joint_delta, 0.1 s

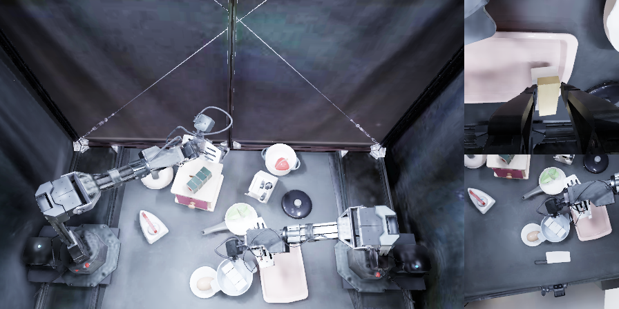R joints -2 16 15 -9 76 -9, 38 -142 64, 14 -30 -94, 97 21 8, 25. L joints 36 10 12 22 21 -45, 342 39 184, 54 -53 -66, 52 82 -24, 66. Camera -220 1 1242, 45 -1 -89, 2 -100 2

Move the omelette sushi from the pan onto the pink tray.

R507507508500483507475 L500500500500500500501
